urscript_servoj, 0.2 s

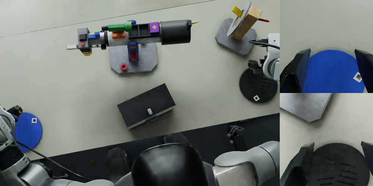R joints -26 -76 12 21 80 66 -4, 271 -369 36, 40 -8 -91, -22 -98 -1, 63. L joints -30 59 17 21 -37 89 -8, 277 387 35, 39 13 -91, 34 -94 1, 59. Camera 77 42 933, 20 -4 -98, -21 -98 0
servoj([-0.4607, -1.3251, 0.2169, 0.3697, 1.4037, 1.1597, -0.0648]) # right
rq_move(63) # right
servoj([-0.5257, 1.0362, 0.3038, 0.3628, -0.6535, 1.5539, -0.1453]) # left
rq_move(74) # left

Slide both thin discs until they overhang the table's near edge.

servoj([-0.4654, -1.2693, 0.2701, 0.4226, 1.3242, 1.0910, -0.0159]) # right
rq_move(66) # right
servoj([-0.4940, 1.0089, 0.2671, 0.4163, -0.6443, 1.4505, -0.1629]) # left
rq_move(72) # left
